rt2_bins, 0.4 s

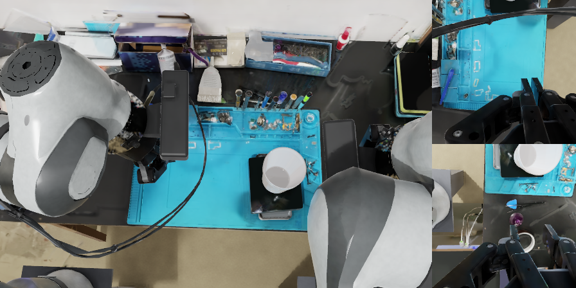R 224 -249 333, 13 0 -99, 99 6 13, 32. L 266 68 274, 1 -29 -96, -100 -5 0, 7. Camera 71 -24 963, 30 1 -95, 4 -100 0

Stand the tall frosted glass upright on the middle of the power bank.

1 128 128 128 128 128 128 163 128 128 128 128 128 128 237
